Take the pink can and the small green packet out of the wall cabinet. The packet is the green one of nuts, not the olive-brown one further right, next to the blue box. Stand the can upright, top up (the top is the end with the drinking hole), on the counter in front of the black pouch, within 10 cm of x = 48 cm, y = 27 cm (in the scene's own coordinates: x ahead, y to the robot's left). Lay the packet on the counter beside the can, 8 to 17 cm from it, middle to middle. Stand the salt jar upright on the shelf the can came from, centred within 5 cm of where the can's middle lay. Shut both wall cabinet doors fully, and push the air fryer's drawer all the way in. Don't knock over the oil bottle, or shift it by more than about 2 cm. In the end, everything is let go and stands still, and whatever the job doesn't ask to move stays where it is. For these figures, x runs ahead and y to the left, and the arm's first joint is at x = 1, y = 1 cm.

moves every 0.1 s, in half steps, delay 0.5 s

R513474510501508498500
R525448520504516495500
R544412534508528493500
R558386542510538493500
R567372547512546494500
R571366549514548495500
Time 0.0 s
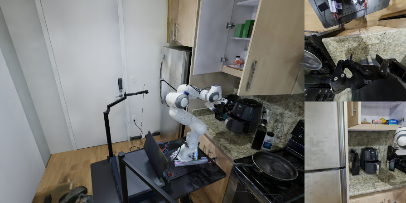C524 R665694584522597500488503599088e546617525

R574366552515550497500
R572366553516550495500
R571366552516552495500
R569364551518552493500
R567362547516552492500
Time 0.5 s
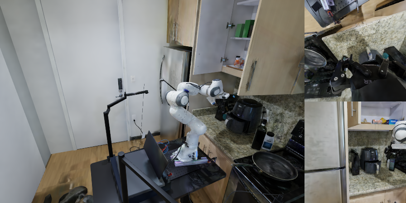C524 R673678590530595502505497600088e548615530

R565360543515552491500
R565356537513552490500
R566354533511552489500
R566352526509552485500
R567350524509552485500
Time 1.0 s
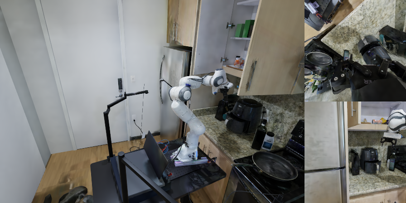C524 R687651599539592502536483592088e557609541

R567350521509550482500
R568348520512548481500
R571348519514546478500
R572348518517544478500
R577350519520540475500
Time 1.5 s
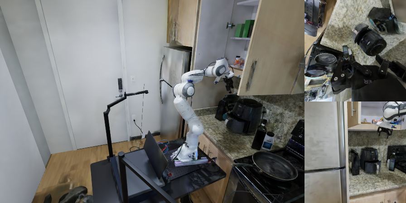C524 R697628605548588498557471577088e565606549

R579350518522538474500
R585356520528534471500
R588360520533530470500
R592370518537524468500
R593380516540520468500
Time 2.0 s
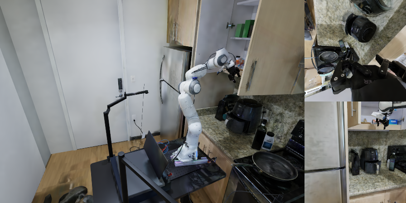C524 R708602609560579490569455557088e579603556

R585400515539516472500
R576418516537512475500
R551448512529506485500
R530470510520502493500
R512482507512500497500
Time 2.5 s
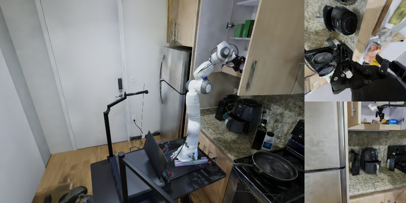C524 R723578614575565487565433536088e598602557

R504482508508500496500
R500486507507500498500
R501488506
R503492502
R503496500
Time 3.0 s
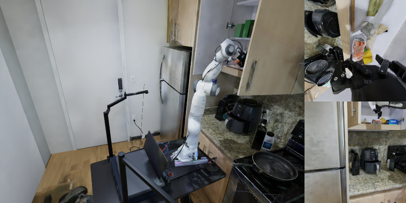C524 R734567616581558492558421521088e612604556

hold
hold
hold
R496502499
R496502499
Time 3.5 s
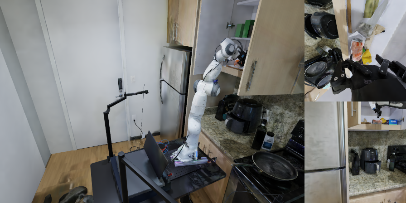C524 R734565617582557494557420519088e613604556

R497502498
R497502498
R498502496
R497500498
hold
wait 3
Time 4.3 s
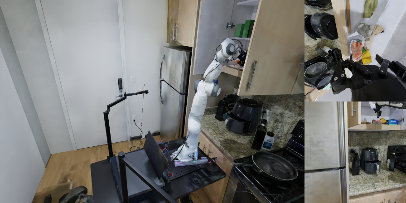C524 R734565617582557494557420518088e614604556

hold
R510514493495504506500
R523530487493508515500
R537546488493510522500
R552558495496508528500
R566568503500504523500
R570574511501498521500
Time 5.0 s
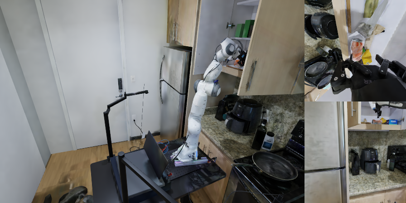C524 R734565616582557493557420519088e615605556

R565566507502494514500e545530520
R554548502501492508500e527512491
R542532502500492503500
R534520508500490500500
R527516514501490498500
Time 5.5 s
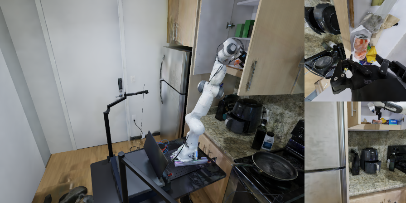C524 R738572612574564481567427516088e627611564

R523516516501490498500
R518512516501490498500
R512512514500492500500
R509512515500492500460
R506512515500494500460
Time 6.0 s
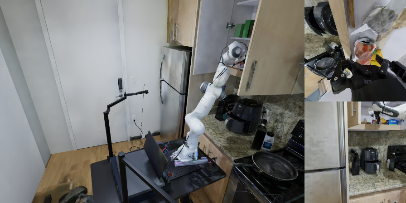C524 R747581611571568480571431515088e633615566

R507512513500494500460
R506510512500494500460
R505506509500496500460
R502506507500496500460
R495494506501496498460
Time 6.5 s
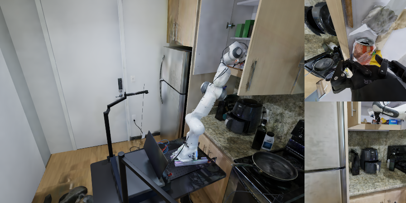C524 R749582611571567481570430516081e633614565

R489482504502496497460
R480466500502498494490
R472448496503498490490
R468434496504500485490
R463426492504500485490
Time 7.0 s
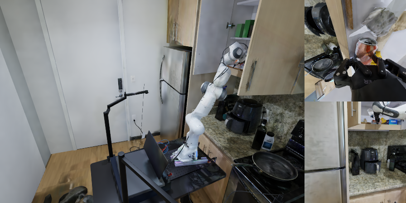C524 R750582612572567482570430517063e633614564

R472444494503500487490
R485464496502500491490
R495480496e493496500
R501488498
R503490500
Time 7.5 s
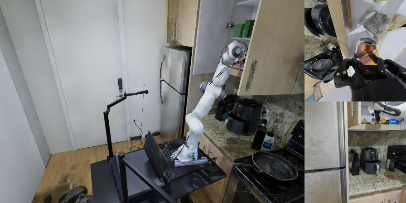C524 R746577612574565484567428517063e631612563

R503488500
R502490497
R501492496
R500494497
R498496499
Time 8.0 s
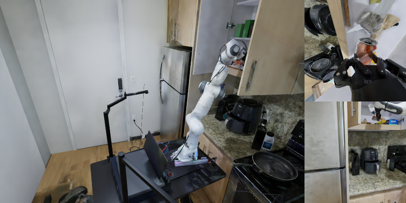C524 R743572612576563484564425517063e628611562

hold
hold
hold
hold
R470496497494498495490
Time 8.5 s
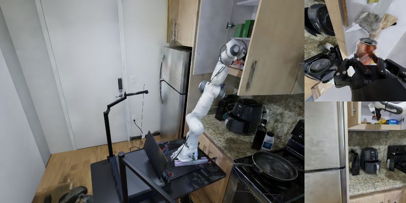C524 R744571612577561485563424516063e628611562

R441488495486498489490
R441490488483502489490
R423508491480502497490
R418530508479498504490
R415540518481492508490
R437530510482494507490
R444538510487492510490
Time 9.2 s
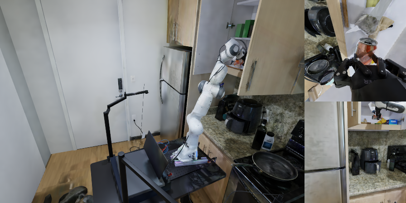C524 R741569612579560487561423518063e624608559

R449552517492488517490
R450564525496482522490
R452570529499480524490
R454574533502480524490
R455576536504480524490
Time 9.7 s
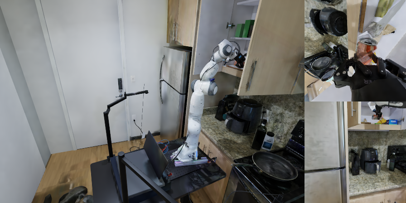C524 R727573616577562487563426524063e607603556

R457580540506480525490
R457584540507480523490
R459586539509478525490
R459590539510478523490
R461592538510478523490
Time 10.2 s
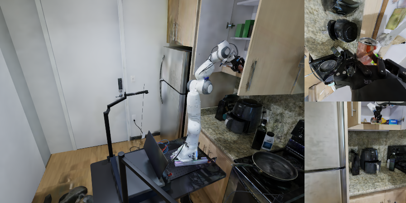C524 R718585621567574497572436527063e598602557

R459596539510480523490
R467572530506484515490
R467574530506484515490
R463578532509482515490
R459590537514480518490
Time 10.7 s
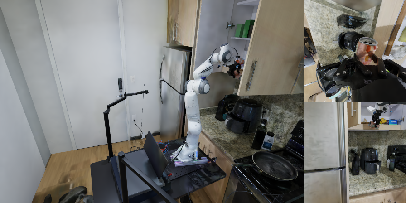C524 R711599628553584512579446529063e593601556

R465574529507482513490
R465578529509484515490
R460584532511482516490
R456594537515480517490
R462580529510482513490
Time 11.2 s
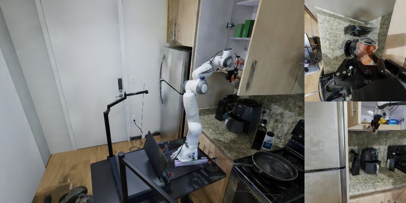C524 R706612633540588524584454529063e589601554

R462584529510484513490
R457588533513484513490
R453596537516482515490
R458582531510484510490
R458584528511484511490
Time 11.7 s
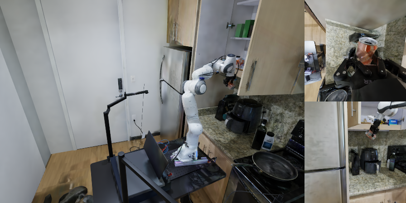C524 R702626638527589537587461529063e586601553

R454586533513484513490
R450596535517482513490
R457582530513484510490
R457586530513484510490
R454588533514484511490
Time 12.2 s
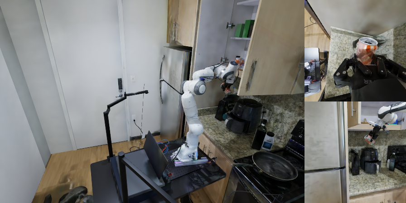C524 R698640642515586548590468529063e585601551

R451596538517484513490
R457582533513484510490
R459586534513484510490
R458588538515484509490
R454598543519484512490
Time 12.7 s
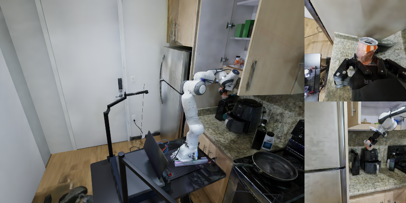C524 R694653645505581559592473529063e585601550

R459584537515486509490
R459586537515486509490
R458588538517486511490
R453596542519486512490
R458582538514486508490
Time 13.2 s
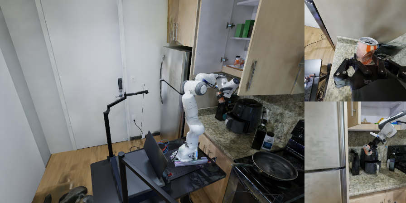C524 R689667648497573568593478529062e586601549

R459586537515488509490
R458586538518488509490
R454594540521488511490
R458580535517488508490
R456584537517490508490
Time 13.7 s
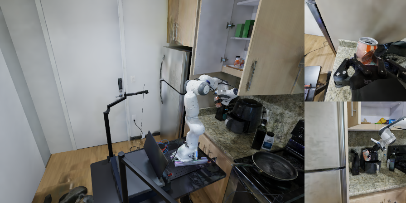C524 R685681651490563577595482527062e592601549

R455584539518492509490
R451592541521492511490
R453578537517490508490
R453580537520492510490
R454580540523496510490
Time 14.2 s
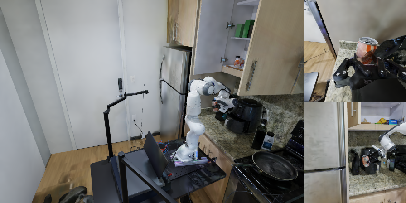C524 R682696653486552584596487525062e600601551

R450584542526498512490
R452568539523494510490
R455568539524500511490
R461568538526508512490
R463568535523506510490
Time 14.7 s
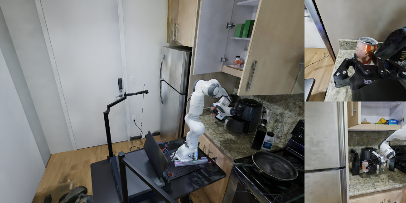C524 R679711655486542590598491519062e612603553

R464570530516498505490
R468556531513492500490
R476540532511490499490
R480524535512490497490
R482514537512490497490
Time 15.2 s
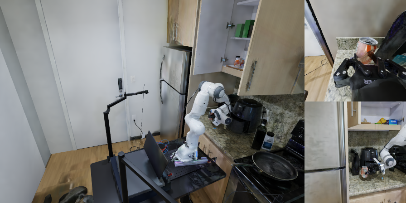C524 R677726656492531595600497509062e625608556

R482502537512490497490
R480498535510490497490e518516516
R478496531510490497526e513512515
R476496532507490498526
R474496533507488498526
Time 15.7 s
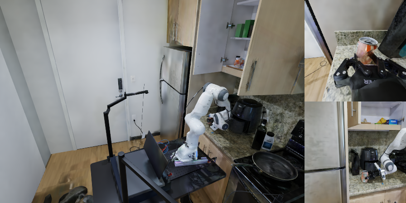C524 R675738656494530595600499507062e635613558

R473494535507488498520
R476484524507490498511
R484474508506492499500
R494458485503494500500
R499442469
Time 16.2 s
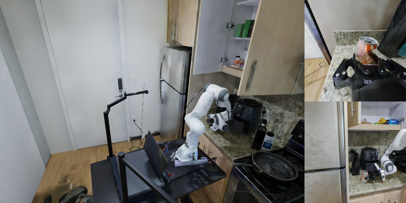C524 R676738656494528596600499506073e636614559

R499412449
R495388431
R490380421
R485382418
R477414434
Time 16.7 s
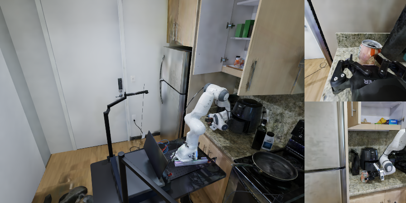C524 R674736659491525596600498510088e635614559

R474446452495498504500
R472474468496498505500
R473490476496496505500
R477494480496496505500
R481494483496496505500
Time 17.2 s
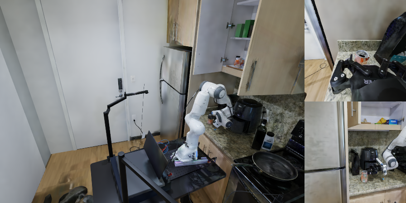C524 R677720652491523597599496510088e624607554

R487492485
R490490490
R494492495
R496496499
hold
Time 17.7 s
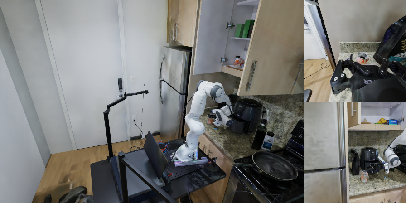C524 R675716648491524597599496510088e617604552

hold
R502504501
R503504502
R503504502
R504474501497502500490
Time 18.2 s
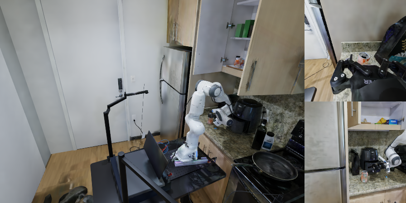C524 R674715646490525596599497511088e614603551

R508442499496502499490
R518400493493504500492
R527366488490504497500
R535346481488506496500
R541338476487508497500
R546340470487510497500
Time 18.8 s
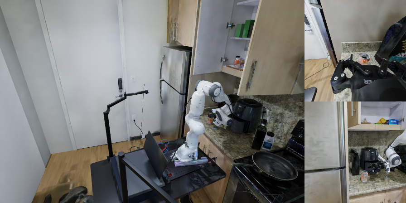C524 R674714646490525596599498511082e612603551

R551346466488512499500
R554350463490512500500
R555352462492512501500
R556352460492512501500
R556352460493512502500
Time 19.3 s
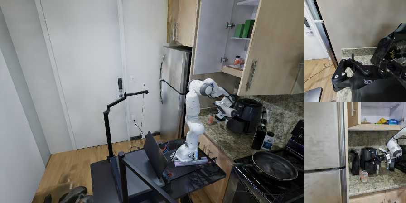C524 R679691644491530595599499510078e595601548

R555350459492510504500
R553350458492510504500
R554350456494512505500
R555352454494512505500
R558354451492512504500
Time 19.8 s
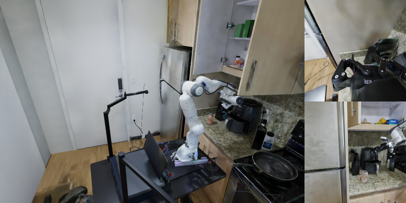C524 R688664637498538593600499502078e580601545

R559354450492512504500
R560354448492514504500
R562354446492516504500
R566356447492516504500
R570358445492516504500
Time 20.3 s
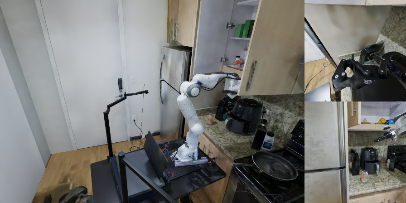C524 R697638628506544589600501493078e575602545

R577362443491518505500
R584364441491520505500
R589366440492524504500
R596368440492526504500
R608376442493530502500
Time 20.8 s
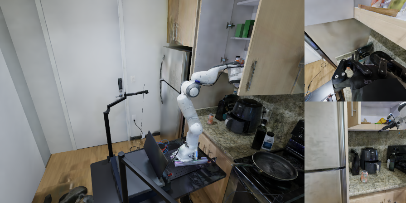C524 R704612617517551584598500480078e577602546

R618382442493534502500
R623408456494532501500
R624428470498530499500
R624442480500528497500
R603456491504520495500
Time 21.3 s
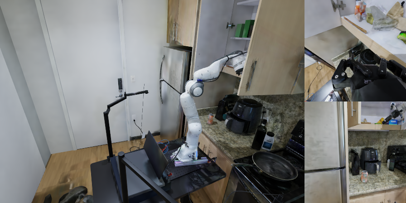C524 R716588604532557576592499462078e586601546

R605466498505520494500
R607474502506520492500
R606480503506520492500
R599484509508518493500
R577486511508510493500
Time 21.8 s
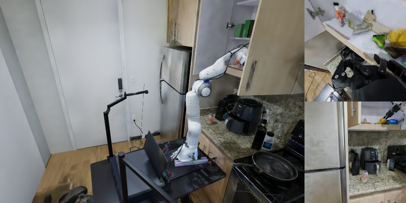C524 R732575595547562563581497442078e601601545

R567488514508508493500
R561490516508506493500
R557492518506504495500
R553494520506504495500
R553496520506502495500
